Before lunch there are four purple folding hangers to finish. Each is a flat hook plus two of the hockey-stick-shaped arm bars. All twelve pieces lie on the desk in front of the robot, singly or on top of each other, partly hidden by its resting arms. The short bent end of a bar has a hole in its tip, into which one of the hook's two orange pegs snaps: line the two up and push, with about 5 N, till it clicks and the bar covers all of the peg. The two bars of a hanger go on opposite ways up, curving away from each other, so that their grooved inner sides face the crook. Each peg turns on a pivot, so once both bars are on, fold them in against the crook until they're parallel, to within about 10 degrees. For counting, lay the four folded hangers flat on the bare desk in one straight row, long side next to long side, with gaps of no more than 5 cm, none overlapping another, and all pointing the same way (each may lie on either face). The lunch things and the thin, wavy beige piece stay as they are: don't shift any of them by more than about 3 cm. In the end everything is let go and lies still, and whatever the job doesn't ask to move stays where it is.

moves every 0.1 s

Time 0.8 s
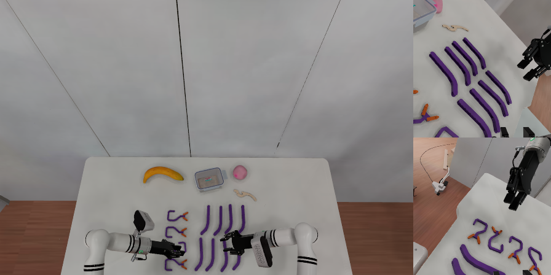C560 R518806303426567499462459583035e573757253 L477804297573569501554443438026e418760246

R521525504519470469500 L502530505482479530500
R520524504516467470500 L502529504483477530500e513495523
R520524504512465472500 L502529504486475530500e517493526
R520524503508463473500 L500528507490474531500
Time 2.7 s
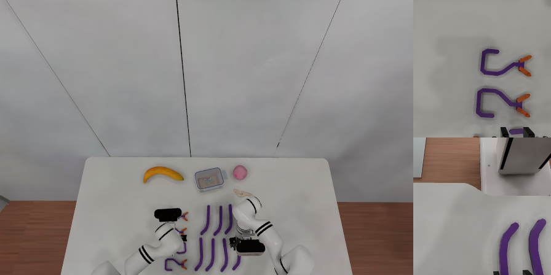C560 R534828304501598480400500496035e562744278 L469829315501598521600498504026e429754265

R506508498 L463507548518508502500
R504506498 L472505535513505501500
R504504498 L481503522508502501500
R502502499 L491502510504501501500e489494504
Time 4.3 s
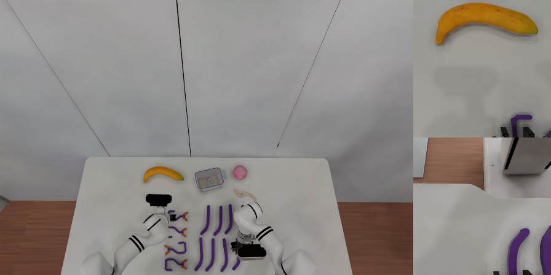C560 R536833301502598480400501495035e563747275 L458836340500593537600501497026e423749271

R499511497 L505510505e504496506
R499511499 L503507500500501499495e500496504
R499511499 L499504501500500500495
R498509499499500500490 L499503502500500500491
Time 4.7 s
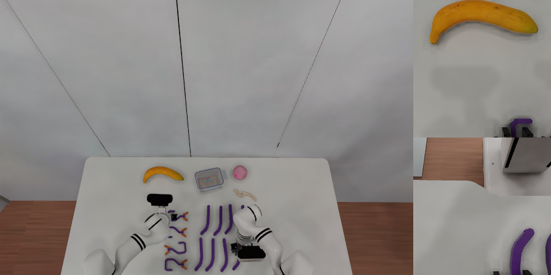C560 R536837301502598479400501495033e563748274 L459838341501593537600500497021e424748272

R498507499499500500490 L501504500500500500493
R498503500500500501484e502497503 L502504500500500500491
R499502500500500501489e504497502 L501504500500500500494
R500501502501500500478 L501504500500500500486
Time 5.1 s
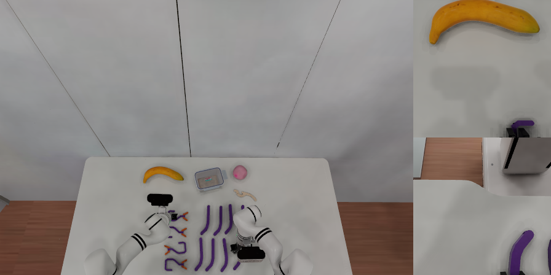C560 R536839300501598479400500495014e562747275 L459839342501593538600500497008e425748272

R500501501501500500483 L501504499500500500489e499496504
R499500500500500500490 L502503499500501500495e499496504
R499500500500500500489 L500503498499500500495
R499500500500500500489 L500503497499499500495
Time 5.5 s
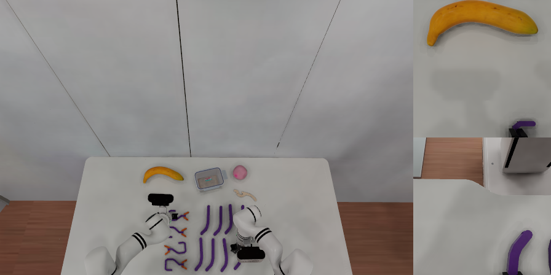C560 R536839300501598479400500495012e562747275 L459840342501592538600500497005e425747274

L500503497
L500503497
L500503496
L499503496
L500503496
L499503496
L499503497
L500503497
L500503497
L499503496
R500497500 L499498496
R500494500 L499494496
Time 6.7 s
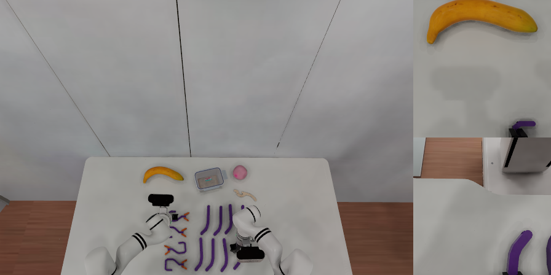C560 R535839301501598479400500495012e563747275 L460839341501593538600500497005e424746273

R502486500 L500482496499501500495
R503479501 L502473495500502500495
R497479504501514499490 L512477478500509500495
R491481506501526499490 L521485459499517500495
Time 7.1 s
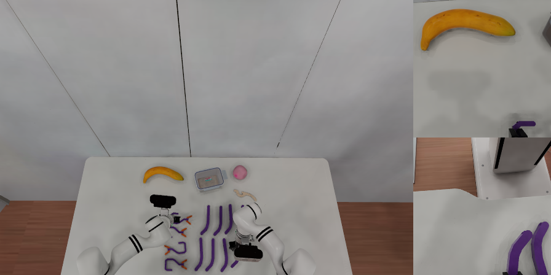C560 R533831301498598480400500510011e564747275 L465830334505593537599500486005e419746273

R488488507501529500490 L525492450499519500495
R488494507501530500490 L524494450500519501495
R486496506500530500490 L523495455500518501495
R485496506499530500490 L522495460501516500495
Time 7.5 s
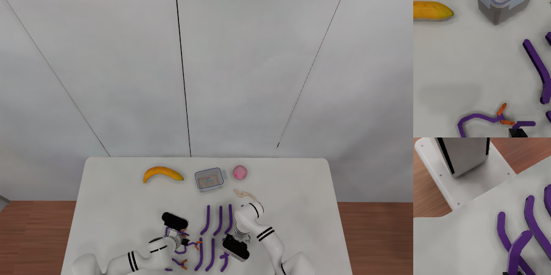C560 R527828305490598484415500553011e563748274 L476828314515593533591500459005e415748268

R482497504499523501490e496500502 L514497473501511500495e497507490
R480497502499516501490e495498504 L509498482500507500495
R483497503499508500490 L504499492
R488499502 L502499498
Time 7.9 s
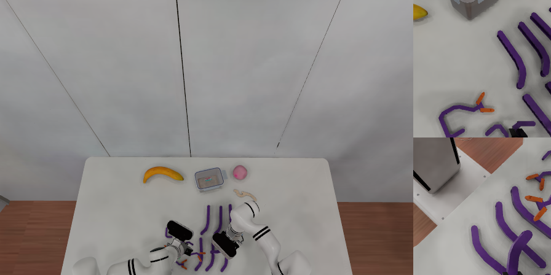C560 R519827306486598485428500569012e561748275 L480827307518593532587500451005e415750266

R494500500
hold
R502500501
R502500501
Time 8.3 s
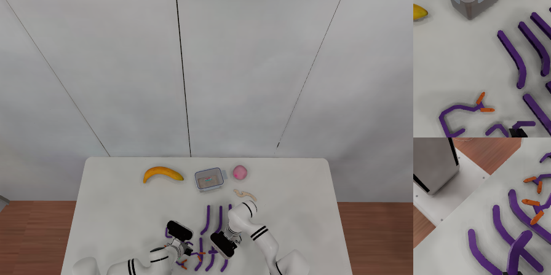C560 R518827305486598484428500569012e559748275 L480827307518593532587500451005e415750266

hold
hold
R500499498500501500490
R498499495499502500490
R497500495
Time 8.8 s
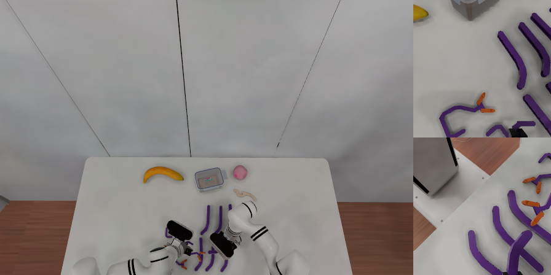C560 R518827305486598484429501570012e559748275 L480827307518593532587500451005e415750266

R494501497
R493501498
R491500499e501496504
R490500500e500495506
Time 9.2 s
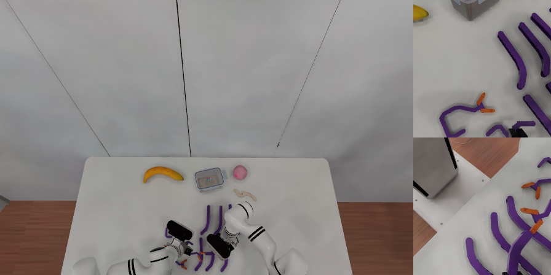C560 R515827304486598484429501570012e558747276 L480827307518593532587500451005e415750266

R489499502
R488500501
R486500499
R489500499
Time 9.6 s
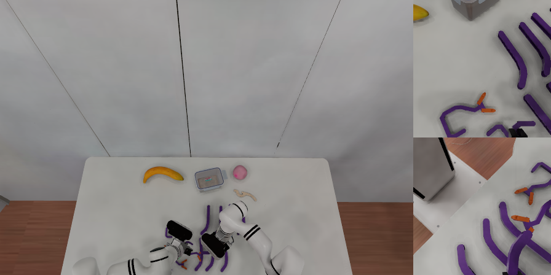C560 R510827304486598484429501571012e556746277 L479827307518593532587500451005e415750266

R491500499e500495505
R494500500e502496504
R496498500 L503500500
R496499500 L503499500
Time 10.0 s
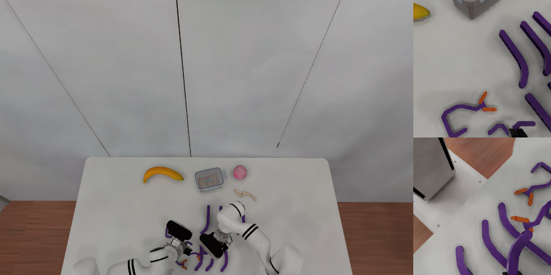C560 R510828304487598484429502570012e555745278 L479827307517593532587501451005e415750266

R496499500 L502500500
R496499499
R496499499
R496499499
R498500499
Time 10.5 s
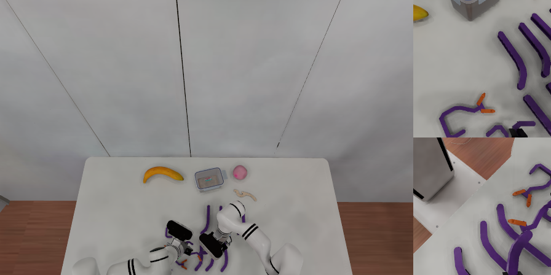C560 R509827304486598484429501570012e555745278 L480827307518593532587500451005e415750266

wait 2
R500499499500500501514
R500499499500500501509
R502497500500500500513
R506495503500500499506
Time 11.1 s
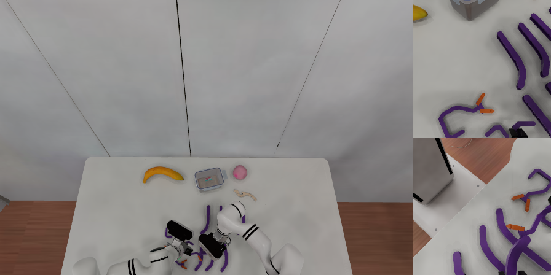C560 R508826304484597483429500570023e556745278 L480827307518593532587500451005e415750266

R506491503500500499505
R506488504
R507484504502497499500e511490507
R510481505503495499500e513488508
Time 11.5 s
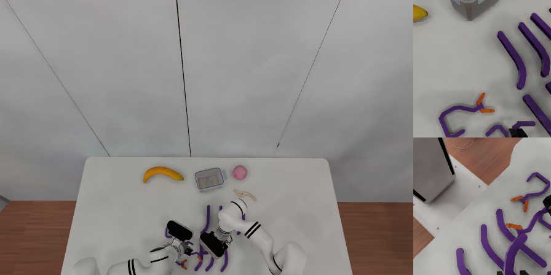C560 R509821304485597484427500569026e558743280 L480827307518593532587500451005e414750265

R515485504505488499500 L496496497497495495495
R518491503506482498500 L493492494493491490495
R515497500506481497500 L484485488485484484495e465490486
R512500500507481498500 L479479484479478478495e457487478
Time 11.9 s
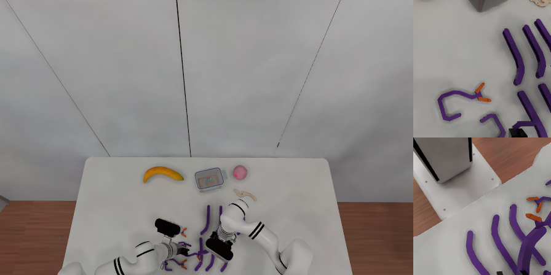C560 R513817305489599489412495547026e561741281 L477822303531593522592477468005e405748261

R503505499506481498500 L474477483474475477495
R498509499506481496500 L474476482472475478495
R484512500506481497500 L475476481470476480495
R478514500505482498500 L475475481468476481495
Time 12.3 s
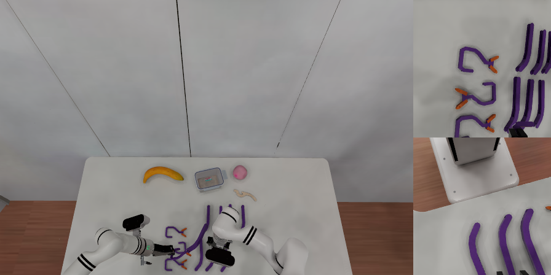C560 R509822304495600494402496521026e558741281 L468812296556583500582445517005e392742253

R476515500504484498500 L476474481465478482495
R476514500503486498500 L477474480464480483495
R479512500503488498500 L479472481463481485495e500497505
R482510500503490498500 L479471482463483487495
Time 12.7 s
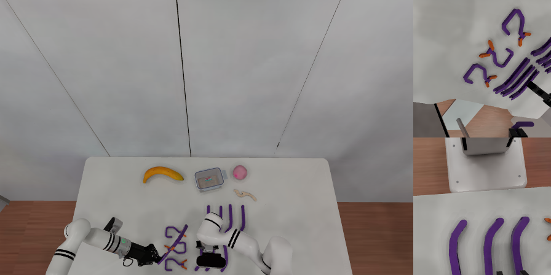C560 R500827303498600497400498502026e549741282 L457801287576562480557452567005e390740253

R486509500502492498500e484493505 L482473484464487488495
R488507500502493498500e487491506 L483475486466490489495
R493504502502495499500 L490481490476494493495
R495502501501497499500 L495487493484497495495
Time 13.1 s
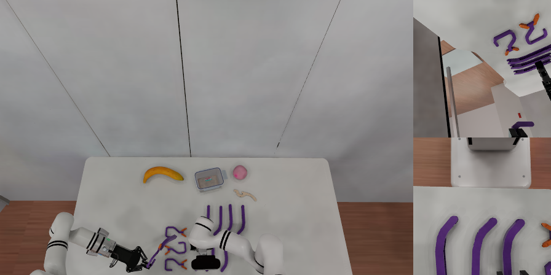C560 R496830303500600499400500494026e543739283 L451793282586541469541480589005e393738261

L498493497493499497495
L501497499
R502500502 L502499501
R502500502
